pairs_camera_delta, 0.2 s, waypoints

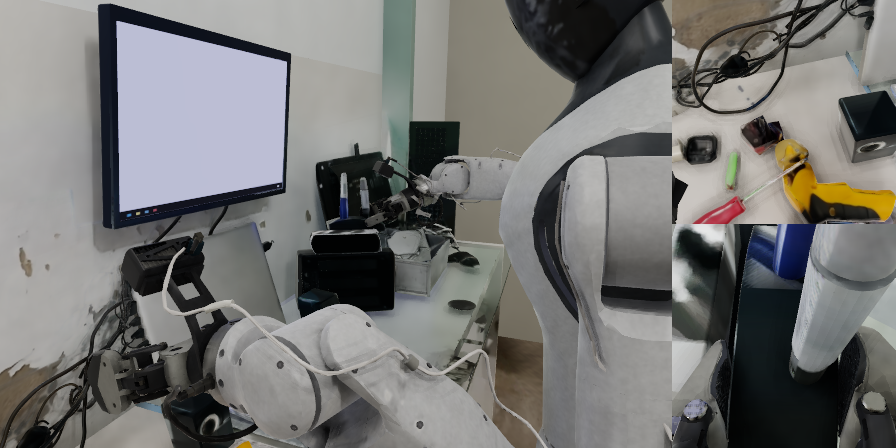R 76 -10 1286, -90 44 -5, -15 -21 97, 58. L -200 145 551, -75 13 65, 63 -18 75, 120. Camera 477, 0 -98 -21

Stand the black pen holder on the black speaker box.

R: position x=+0 y=+9 z=+4 rotation rx=+0.0 ry=+0.1 rz=-0.2 grip=-18
